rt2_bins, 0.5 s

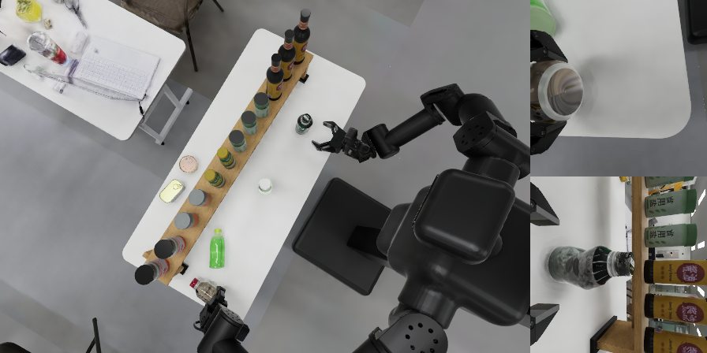R 381 -235 52, 96 -2 -26, -2 -100 0, 90. L 402 549 45, 25 -2 -97, 7 100 0, 65. Camera 397 176 1124, 7 -12 -99, -86 -51 0

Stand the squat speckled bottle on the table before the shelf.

0 128 128 128 128 128 128 39 128 128 147 128 128 128 155
